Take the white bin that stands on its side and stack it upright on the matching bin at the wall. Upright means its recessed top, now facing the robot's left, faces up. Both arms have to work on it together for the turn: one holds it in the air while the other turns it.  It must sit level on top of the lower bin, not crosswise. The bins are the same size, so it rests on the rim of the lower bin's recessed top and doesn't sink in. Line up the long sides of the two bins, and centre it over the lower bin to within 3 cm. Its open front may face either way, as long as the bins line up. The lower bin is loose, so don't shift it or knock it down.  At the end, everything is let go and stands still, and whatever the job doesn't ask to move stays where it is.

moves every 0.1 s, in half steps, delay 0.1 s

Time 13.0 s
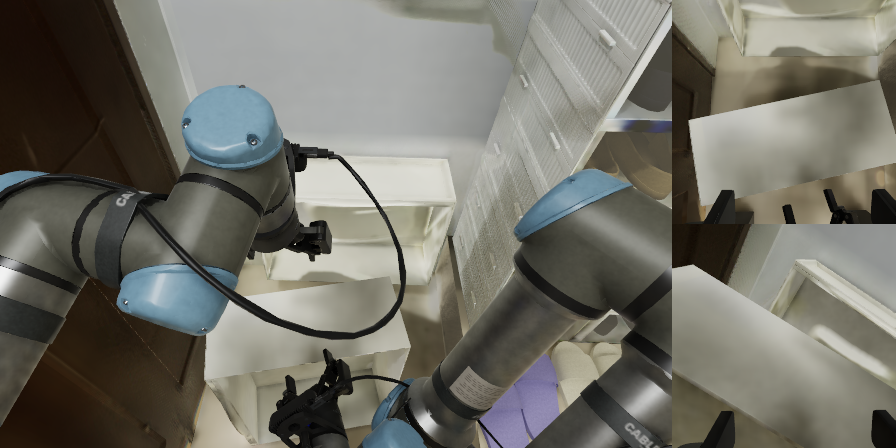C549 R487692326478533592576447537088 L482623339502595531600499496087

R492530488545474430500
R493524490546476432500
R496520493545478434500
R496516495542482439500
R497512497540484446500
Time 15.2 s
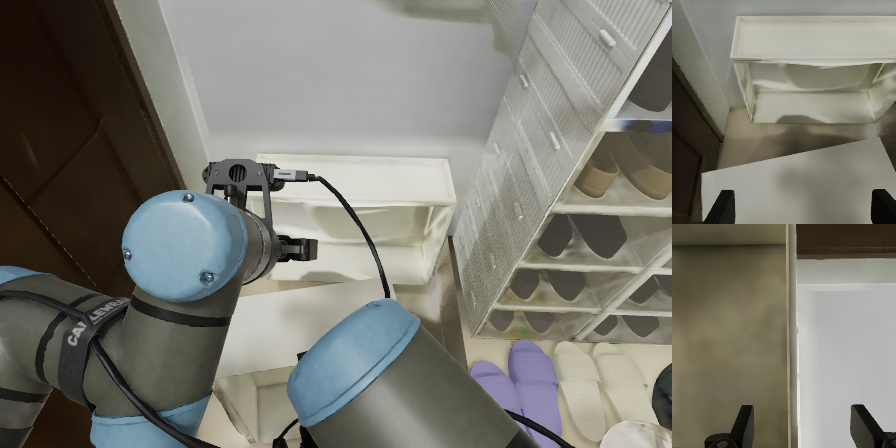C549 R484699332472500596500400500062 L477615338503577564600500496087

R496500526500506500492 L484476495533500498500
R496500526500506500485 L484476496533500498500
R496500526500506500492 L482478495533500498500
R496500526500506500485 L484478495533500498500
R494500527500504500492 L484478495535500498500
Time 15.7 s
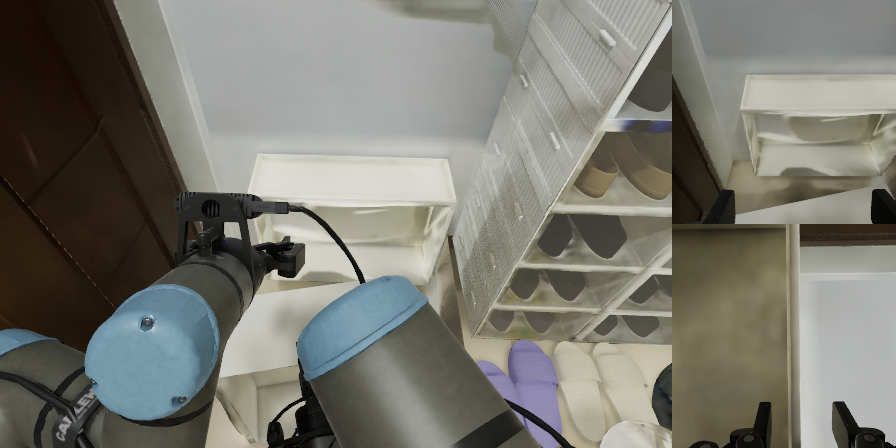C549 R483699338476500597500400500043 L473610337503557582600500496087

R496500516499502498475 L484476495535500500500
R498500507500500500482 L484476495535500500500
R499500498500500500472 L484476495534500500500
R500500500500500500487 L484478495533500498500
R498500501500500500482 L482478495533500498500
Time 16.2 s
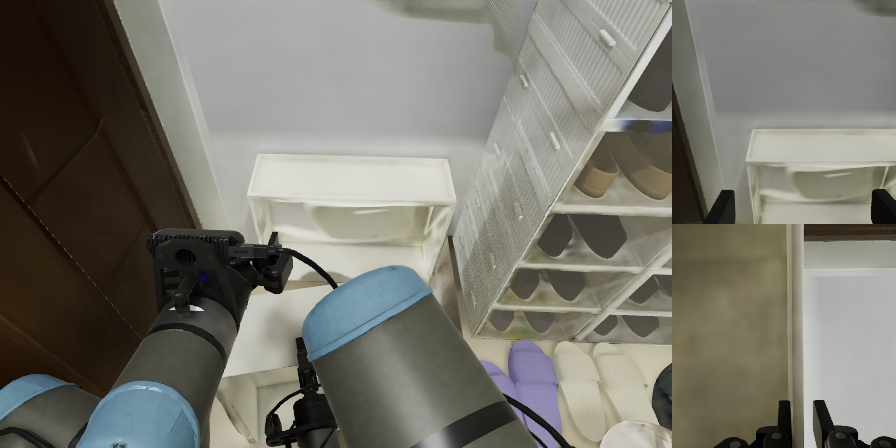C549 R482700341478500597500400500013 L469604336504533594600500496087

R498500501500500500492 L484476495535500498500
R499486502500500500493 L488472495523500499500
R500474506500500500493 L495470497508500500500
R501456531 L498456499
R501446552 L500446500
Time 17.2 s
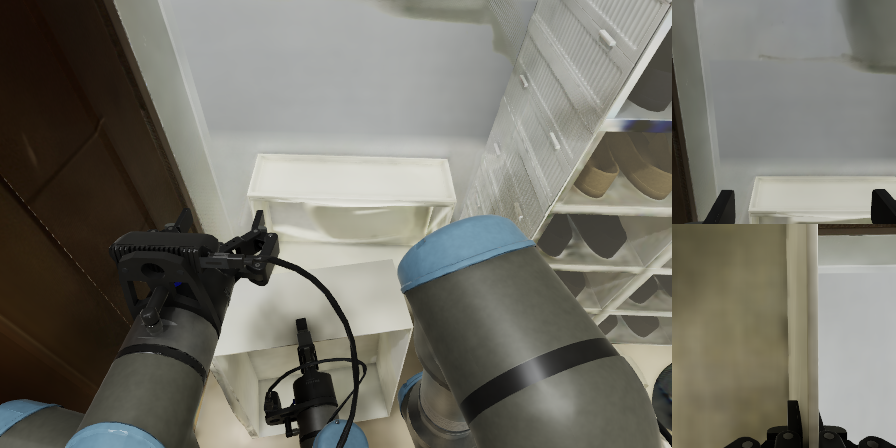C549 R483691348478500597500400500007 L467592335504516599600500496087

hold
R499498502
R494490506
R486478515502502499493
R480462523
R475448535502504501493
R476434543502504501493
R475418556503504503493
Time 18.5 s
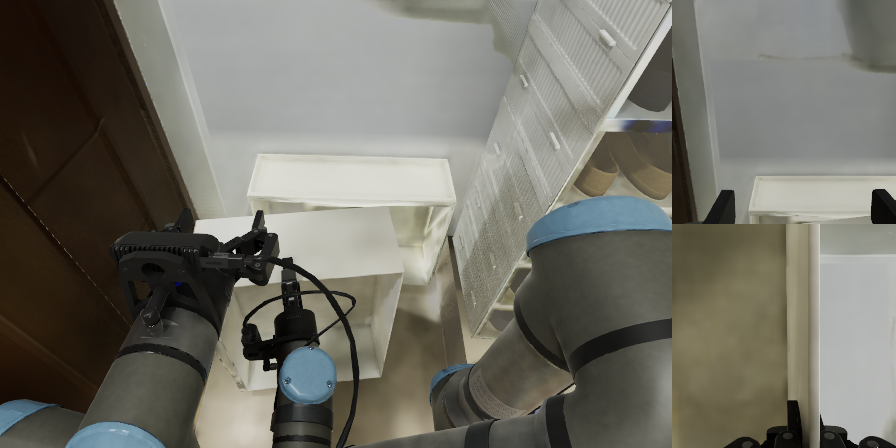C549 R477660369483496598500400496007 L467592336504516599600500496087

R557346589
R574342584502506501493
R592340574
R605344564501506502493
R615350548
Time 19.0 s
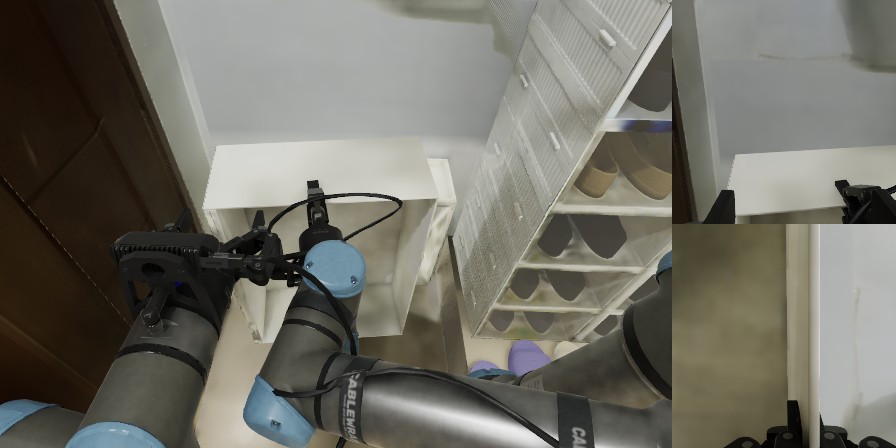C549 R493625388486496599500400496007 L467592336504516599600500496087

R619358533501506502493
R618370518
R611386508501504502493
R599404497499504502493
R583420491
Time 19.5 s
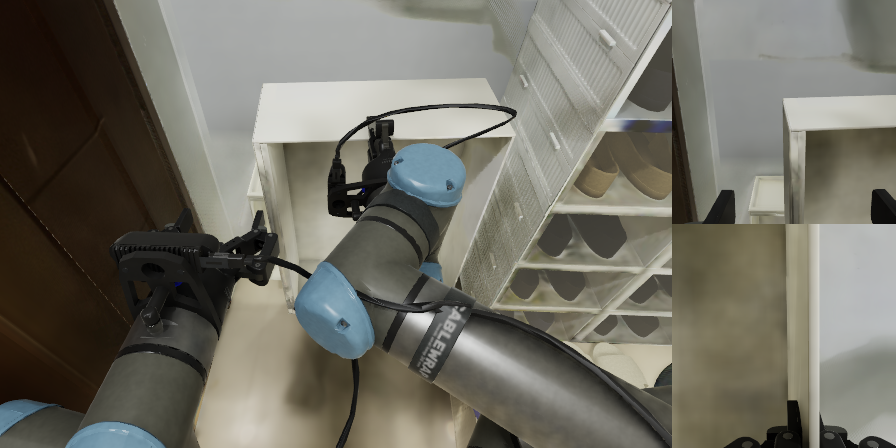C549 R519597394490496599500400496007 L467592336504516599600500496087

R564440489
R540462494
R518480497
R504490501
R502492499
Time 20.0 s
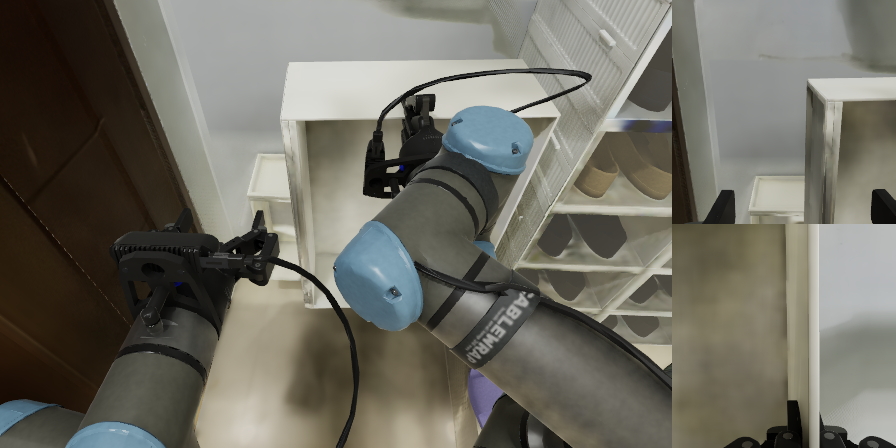C549 R529587392491497600500400497007 L467592336504516599600500496087

R500492500
R500492500
R500492500
R500496500
hold
hold
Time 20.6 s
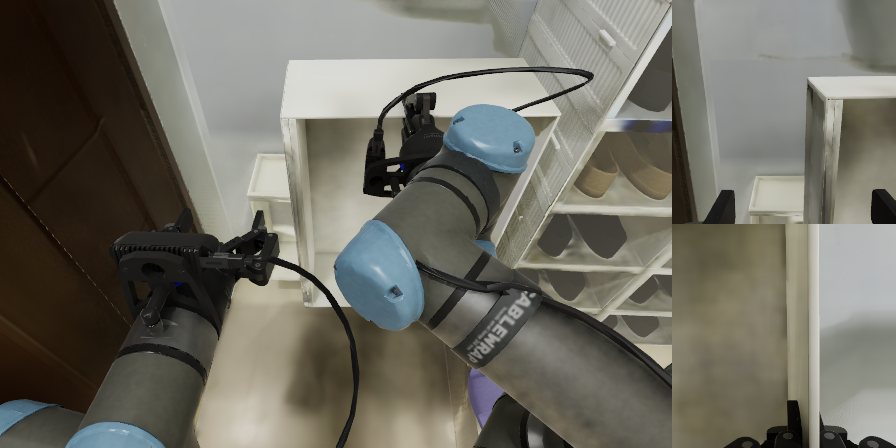C549 R530587392491497600500400497007 L467592336504516599600500496087

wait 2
L501500502
L504504511
L506508525
L510514541
L514518552502498499500
L517526564
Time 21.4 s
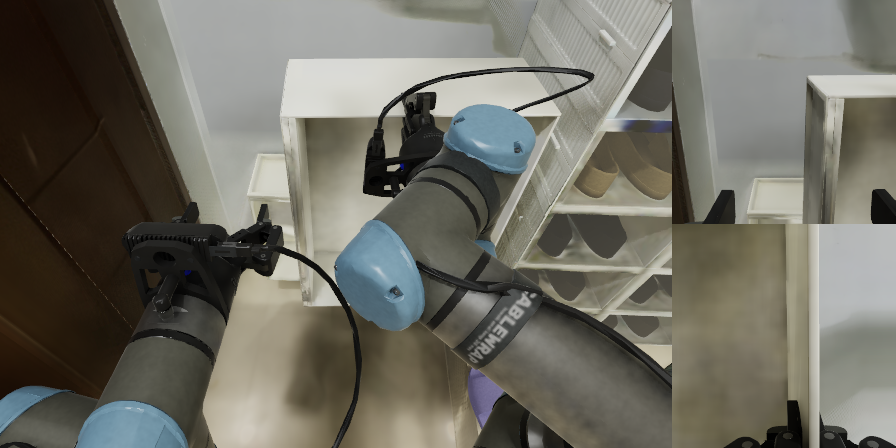C549 R530587392491496600501400497007 L468594341504516599600500496087

L522536571
L523544575
L527556575
L529564573501498502500
L530574570
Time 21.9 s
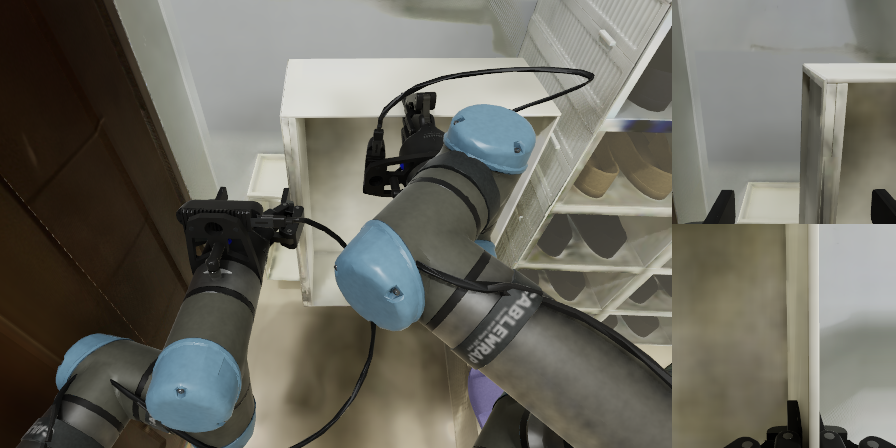C549 R530587392491496600501400496007 L473603357503515599600500497087

L533582565
L530588558502498499500
L531594547
L528598537
L525600528500498500500
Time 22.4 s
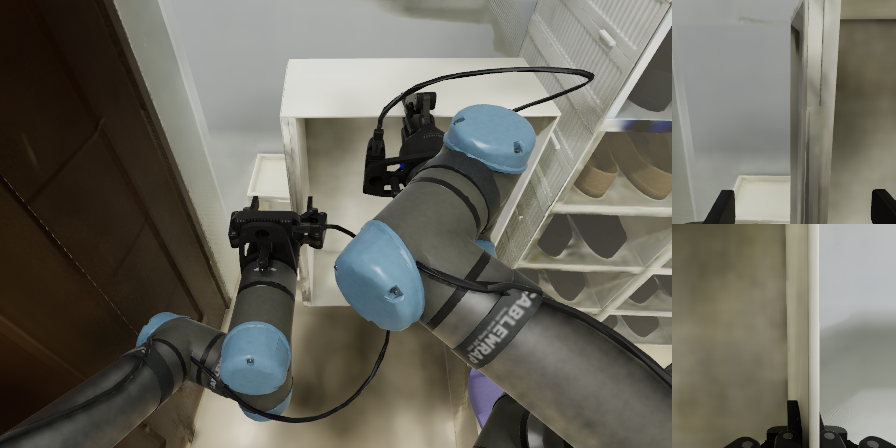C549 R530587392491496600501400496007 L480622370501513599600500499087

L522600518
L517598507502498499500
L512592498
L510586493
L507578488500498500500
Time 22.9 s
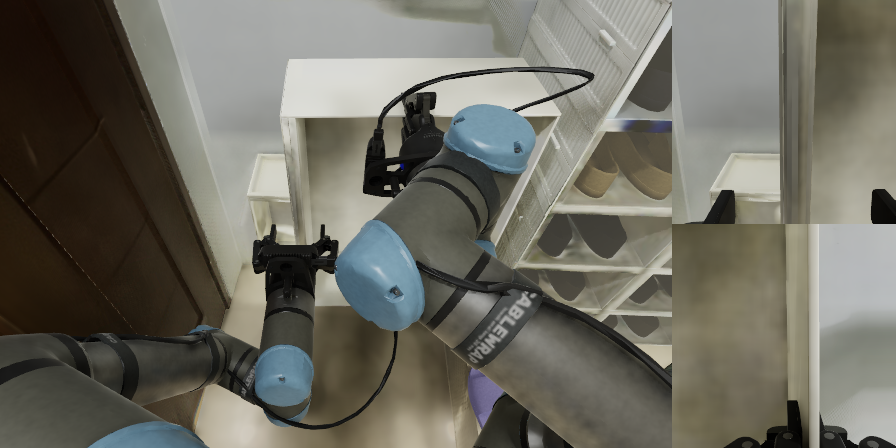C549 R530587392491496600501400496007 L484644373500512599600500500087

L505570484
L503562482
L501552483502500499500
L500540485
L498528488
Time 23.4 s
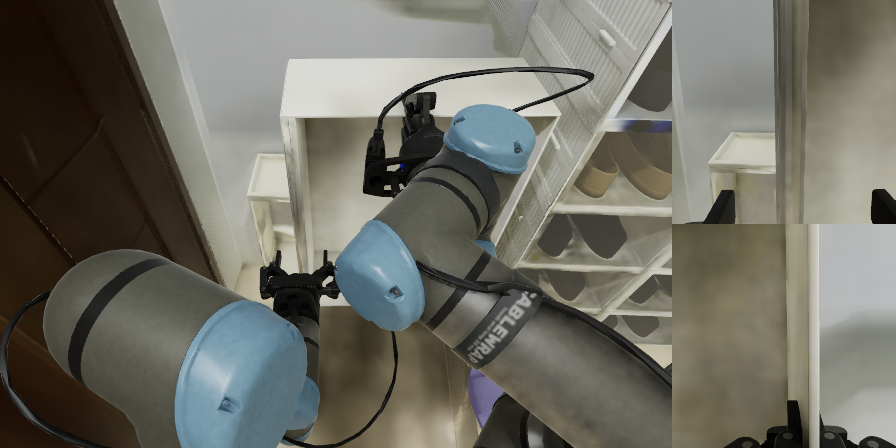C549 R530587392491496600501400496007 L485659370499512599600500501087

L500516492
L499508496
hold
hold
hold
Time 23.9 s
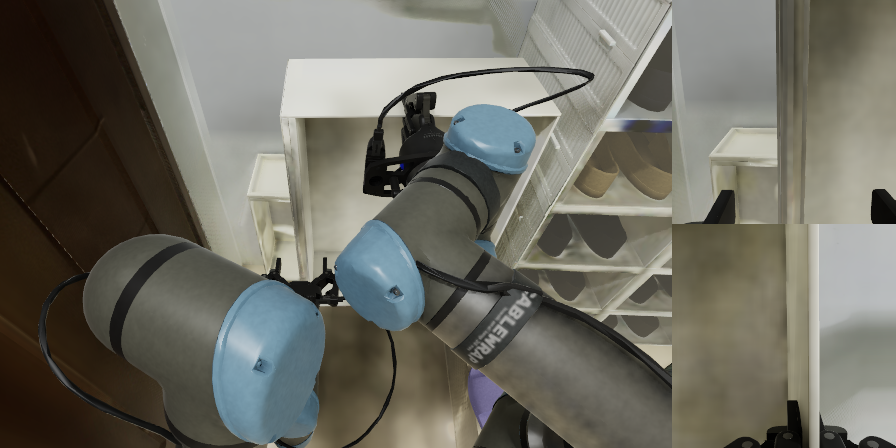C549 R530587392491496600501400496007 L485662368499512599600500501087

hold
L502500512500500500489
L501500523500500500489
L500500534500500500489
L499502523
L499500523500500500489
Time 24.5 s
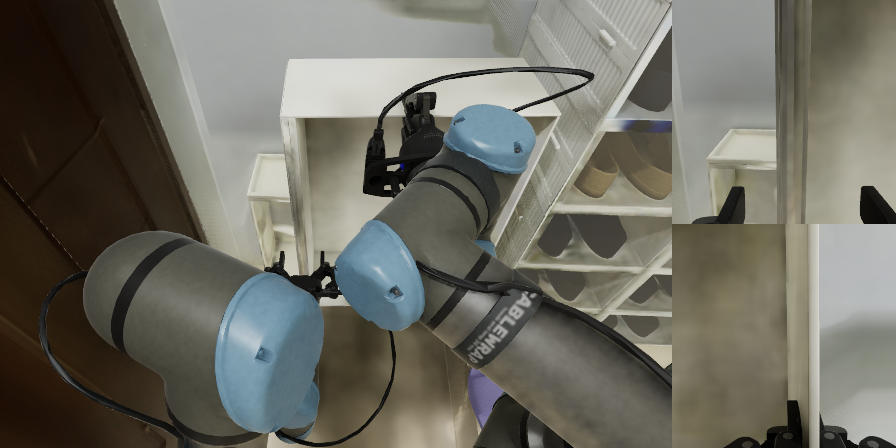C549 R530587392491496600501400496007 L485662372499511599600500501076

L499500525500500500489
L500500534500500500489
L501500523
L501500523500500500489
L499500525500500500489
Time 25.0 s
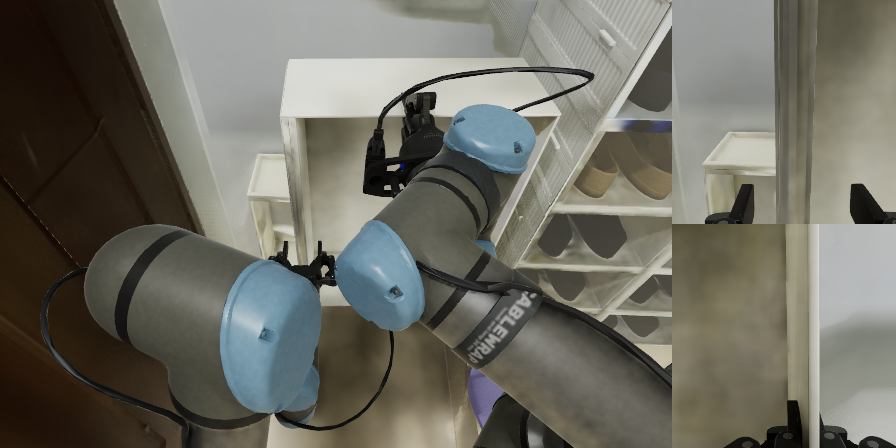C549 R530587392491496600501400496007 L485662378499512599600500501065

L500500534500500500489
L501500523
L501500523500500500489
L499500525500500500489
L500500534500500500489
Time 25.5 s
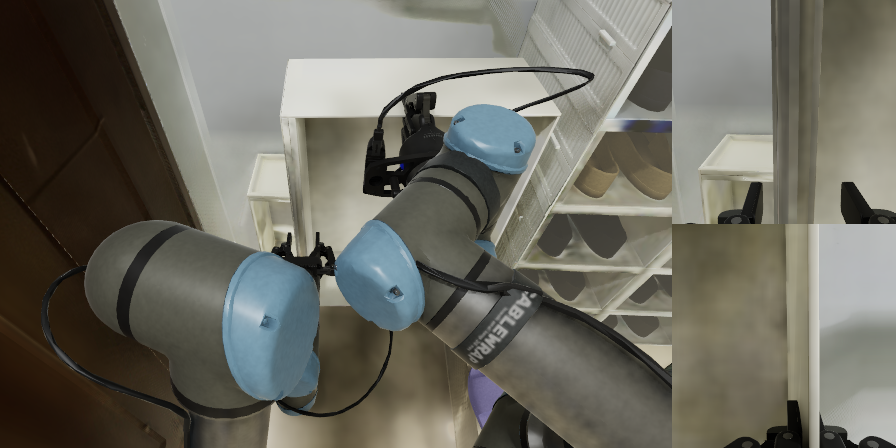C549 R530587392491496600501400496007 L485662383500512599600500501049

L501500523
L499500511500500500460
L499500502500500500460
L500500500500500500460
L500500500500500500470
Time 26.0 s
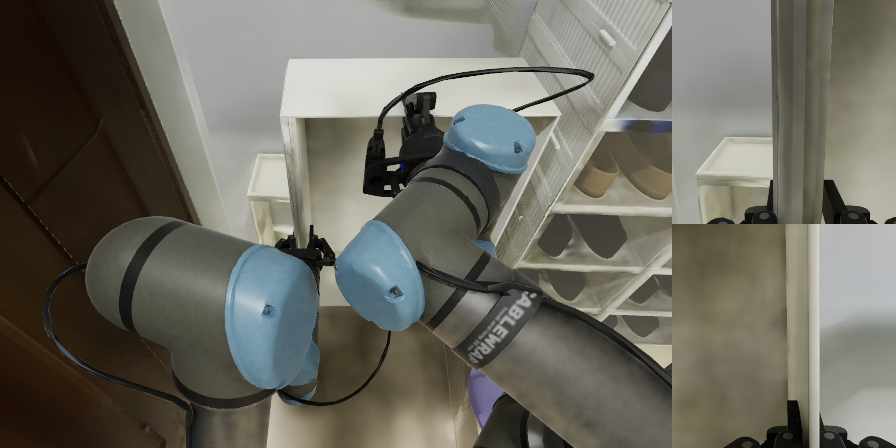C549 R529587392491496600501400496007 L484662387500512599600499500014

L500500500500500500485
L500500500500500500487
L500500500500500500487
L500500500500500500487
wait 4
R510506499500500508493 L490494501500500508490
R519510500500502515493 L480486502500500515490
R523512501500502519493 L476484503501500518490
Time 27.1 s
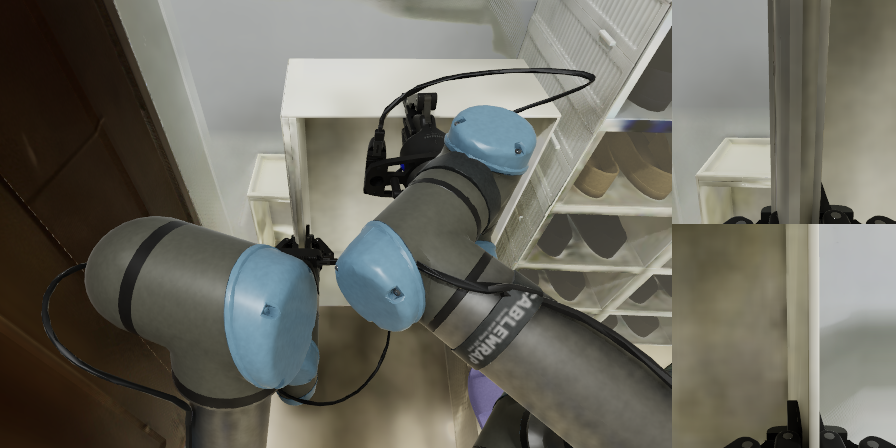C549 R530587392491496600503400496007 L484661387499511599600502500013

R521514502499500517493 L478482503501500516490
R523516499501500518493 L478480503500500519490
R525518499502500520493 L473476502500500521490
R525518501500502521493 L473476502500500521490
R519514500501500516493 L482482501500500515490
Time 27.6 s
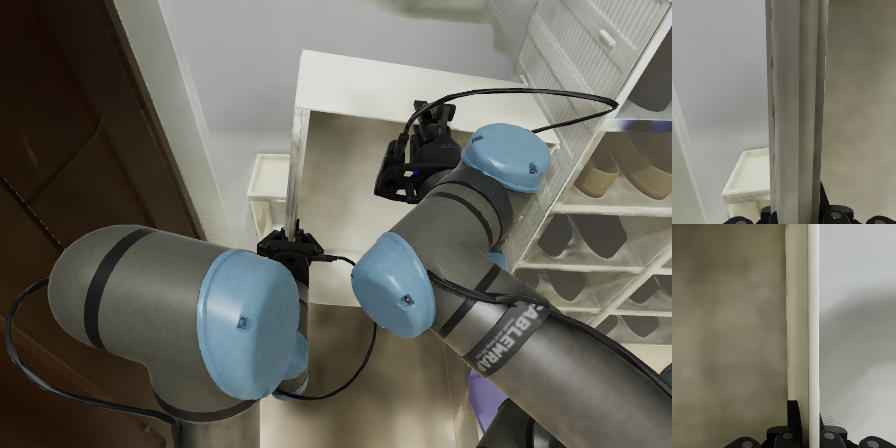C549 R536591392492495600518402496007 L478657388498511599598517500013

R517514501501500516493 L482482501500500515490
R519516500501500516493 L482480501501500516490
R523522501500500521493 L478474503502500520490
R523522501500502521493 L478472503500500521490
R517516501501500516493 L484480501500500515490
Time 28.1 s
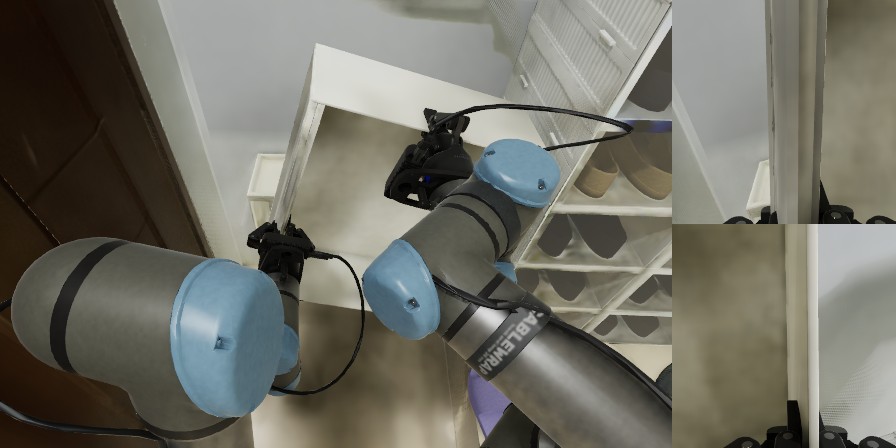C549 R540595392493493600532405496007 L474653388497510599595531500013

R515516500500500515493 L485478500500500515490
R519520500501500516493 L486478502501500516490
R521526500500502521493 L482470501501500523490
R521528500501502523493 L482470501502502520490
R515518500500502515493 L488476502502500514490
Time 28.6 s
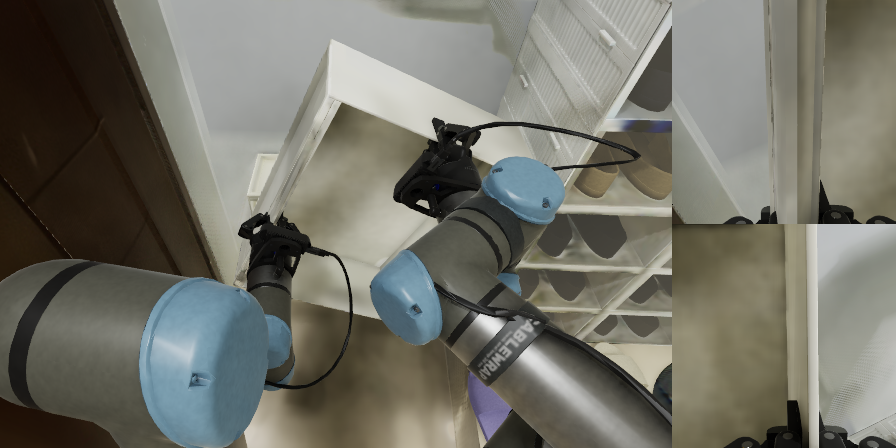C549 R544600393495492600545411496007 L470648389496510599590544499013

R515518502500500515493 L490476501502500514490
R515520502501500516493 L490474501501500516490
R517530501501500523493 L486466502500500521490
R516530499500502521493 L486468502500500521490
R513520500500500515493 L490476503502500514490
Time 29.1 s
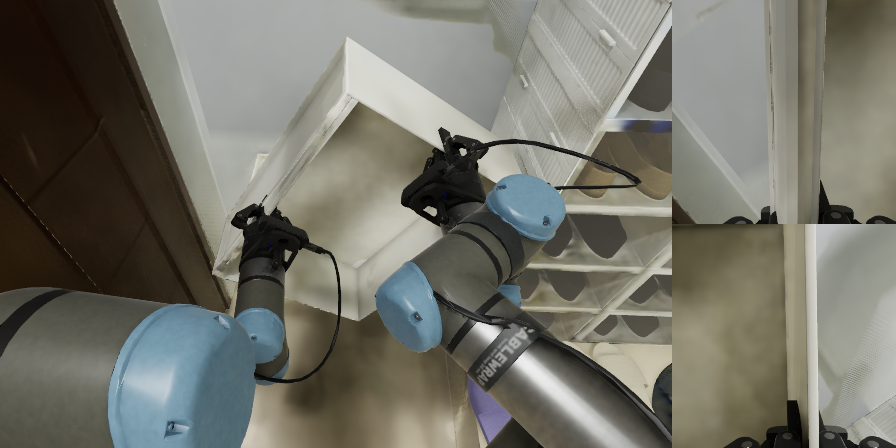C549 R547605393496491600557418495007 L468642389495509599583556499013

R511520501500500515493 L492474502502500514490
R513524500501500516493 L494472502503500516490
R515532500500502521493 L490464501500500521490
R515532502500502521493 L492466502502502520490
R511522501500502515493 L494472502502500514490
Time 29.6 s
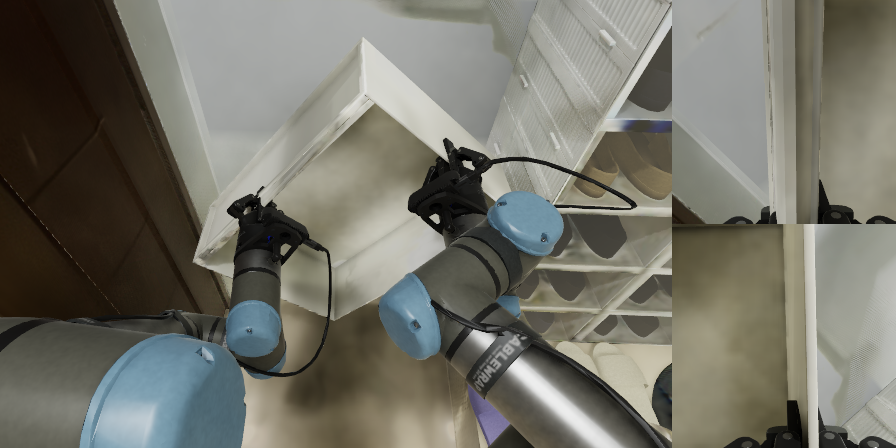C549 R550611393498491600569428494007 L466636390494508600573568499013

R511524501500500515493 L498474501503500516490
R511526501501500516493 L496468501501500516490
R511534501500500521493 L496462501502500520490
R511534501500502521493 L497462503502500520490
R508526500498502515493 L498472501502500514490
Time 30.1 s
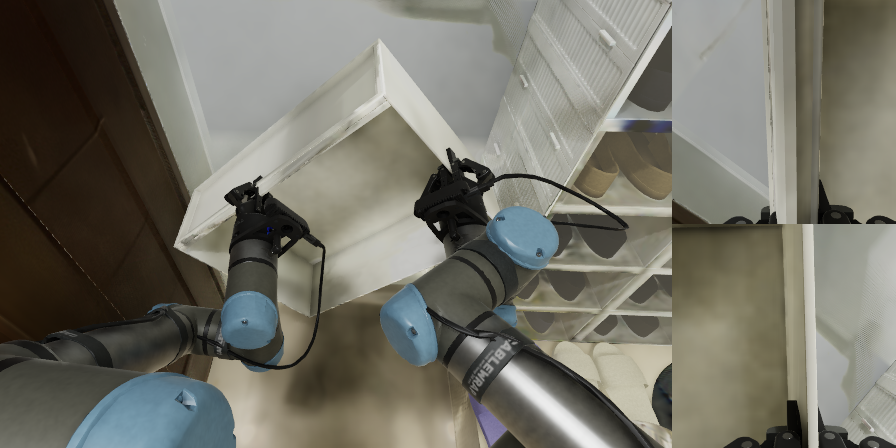C549 R552616393500490599577437494007 L465631391494507600564577499013

R506526500498502515493 L500470500502500514490
R507530502499500517493 L502470499501500516490
R507536502500500521493 L502462501503500522490
R507536502500500521493 L504462501502502520490
R504526501500502515493 L504472501502500514490
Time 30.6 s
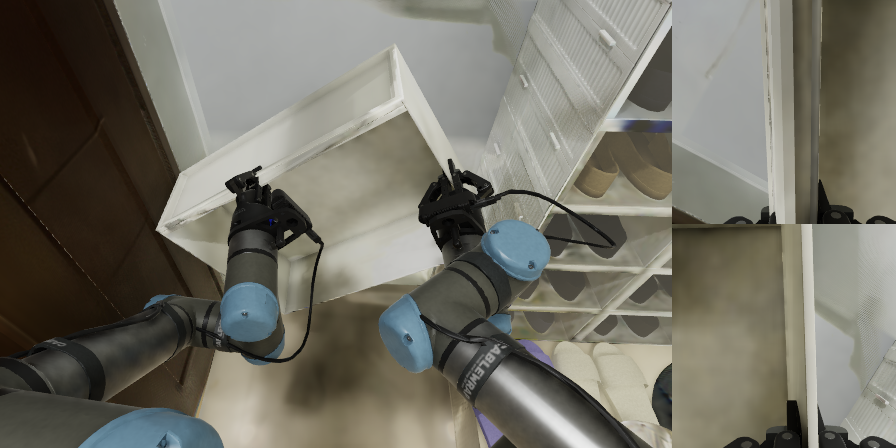C549 R554622393501490599586449494008 L466624391493506600552585499013

R504526501500502515493 L506470500502500514490
R504528499501500516493 L506468500503500516490
R502536499500500521492 L509462501502502520490
R502538501500500521492 L511462501502502520490
R502528501498502515493 L508472500503500516490
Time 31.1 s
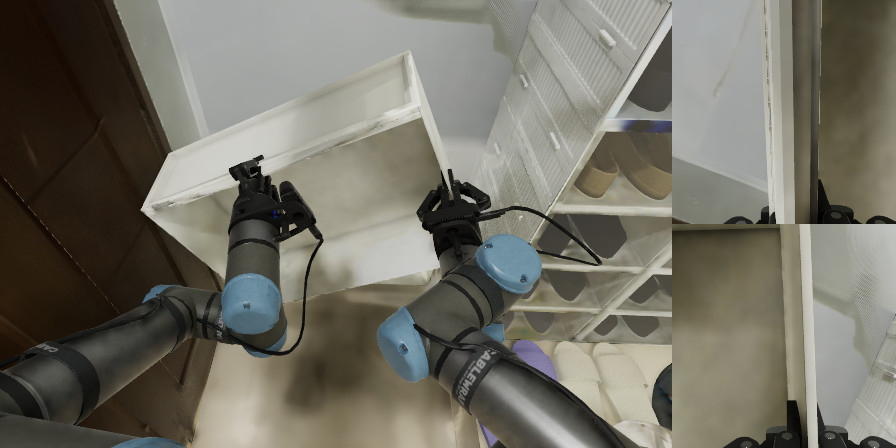C549 R555628393503490599592461493008 L467618392493504600540591499013

R501526502500500515492 L510472499502500514490
R500528500498500515492 L512470498501500516490
R498536501500500519492 L515464502502502520490
R498536501500500521492 L516464499502502520490
R498528501500500515492 L513472500502502514490
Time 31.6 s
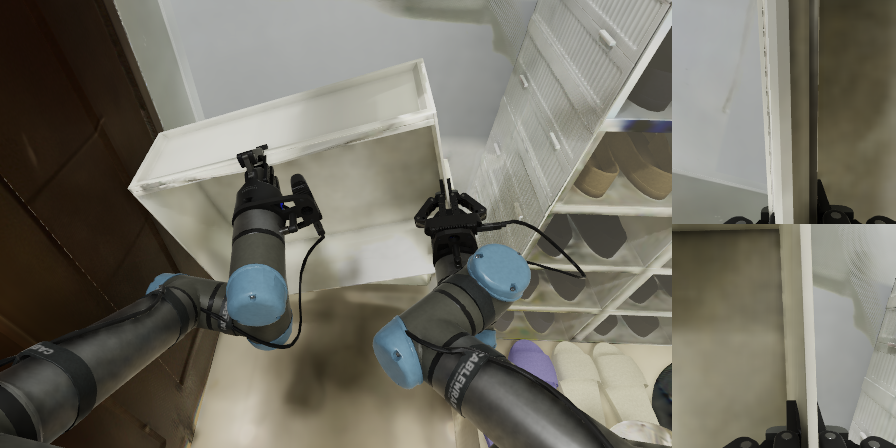C549 R555635393505490599596474492008 L469613392493503600527596499013

R496526501500500515492 L515472500502500514490
R496528499498500515492 L516472499503500516490
R494534500500500519492 L521466500502502520490
R494532500500500519492 L521468500502502520490
R494526502501500516492 L516472499500502515490
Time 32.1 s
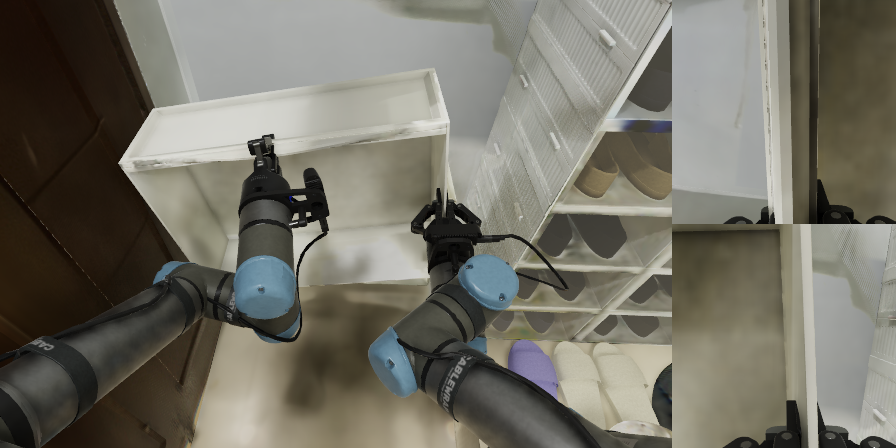C549 R554641393507491599599487492008 L473607392493502600513599499013

R494526502499500517492 L518474499502500514490
R494528502499500517492 L521474500501502516490
R494528500499500517492 L523472499503502518490
R515504500500500508492 L533470498501502510490
R534482500 L546464499
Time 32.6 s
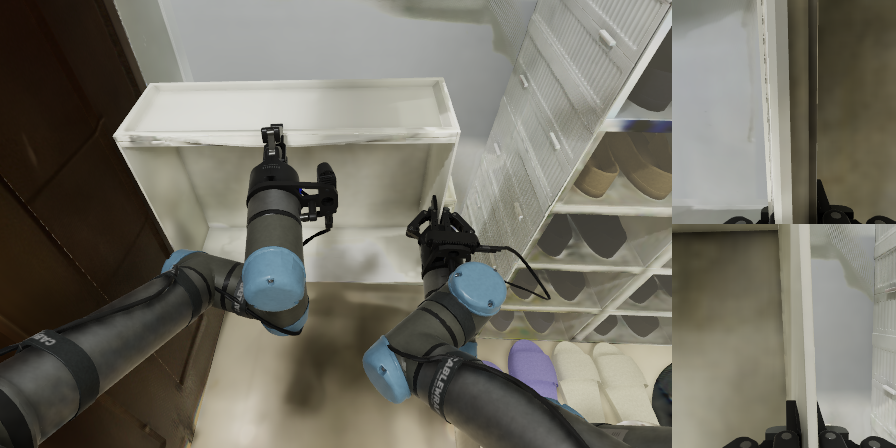C549 R553646393509492599600501491008 L477602393493501600500600499013

R562456504 L566448503
R571446507 L575438506
R576434516 L580430515
R574434523 L575428521
R566432536 L569426533
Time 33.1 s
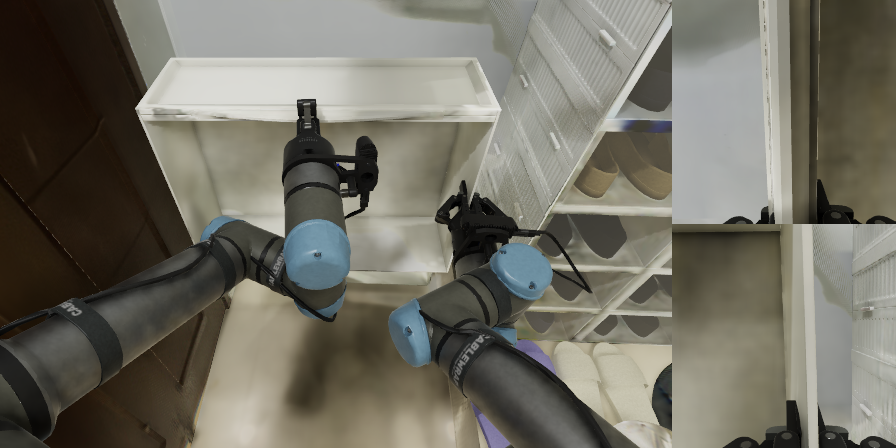C549 R568635395509491599600501491008 L492590395493501600500600499013

R561432542 L564426539
R550434554 L554426553
R545434559 L549428558
R532436570 L535430567
R527438573 L530432570
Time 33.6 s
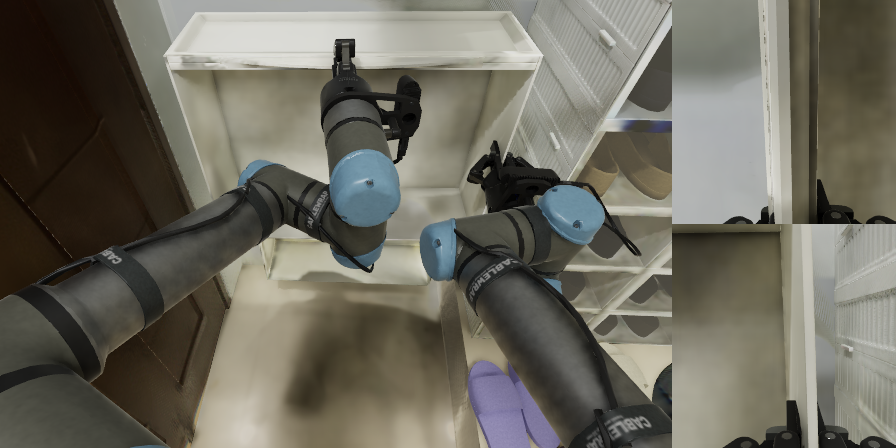C549 R580618407509491599600501491008 L504574406493500600500600500013

R515450569 L518442566
R510460560 L513452557
R502482533 L505474530
R500494515 L504488511
R498506501 L503498497
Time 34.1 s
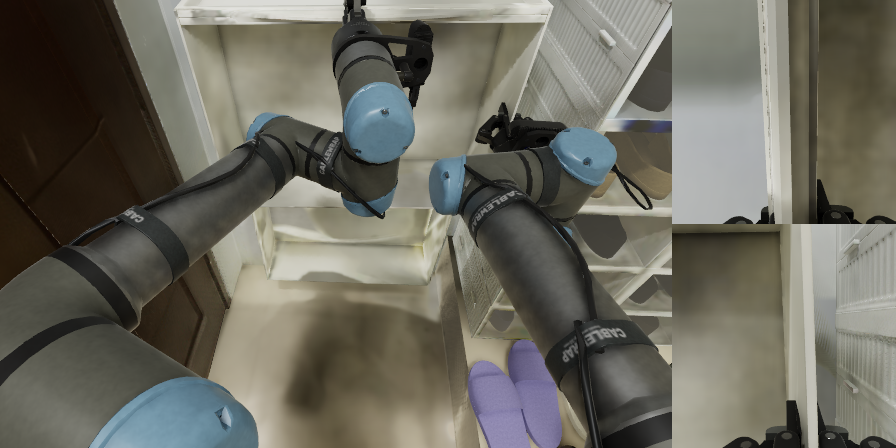C549 R583608419509491599600501491008 L507564418493500600500600500013

R498504501 L501496498
R498504501 L501496498
R498504501 L501496498
R498504501 L503496497
R498504501 L503496497
R499512509 L504504505
R499522517501500502492 L504512513502502499490
R499528523 L505518522504502501490
R499528523502502501492 L505518522
R499528523 L505518522504502501490
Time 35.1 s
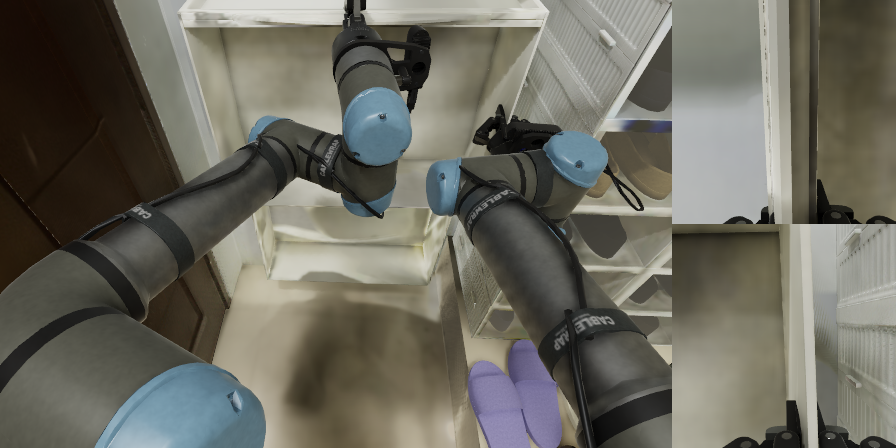C549 R583611422509491599600502491008 L508566421494499600499600501013

R498526521502502501492 L504516520
R498526521 L504516520
R499524523 L505516522
R498524528 L503516524
R499520530 L503514524
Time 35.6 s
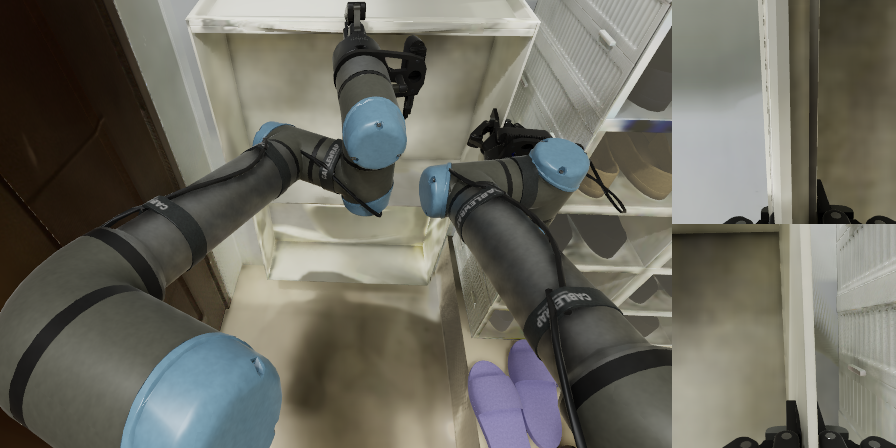C549 R584616427510489599599502490008 L508571426494498600499600502013

R498522528 L503514524
R500520527 L503512524
R500522527 L503512524
R500520527 L503514524
R500522527 L503514524
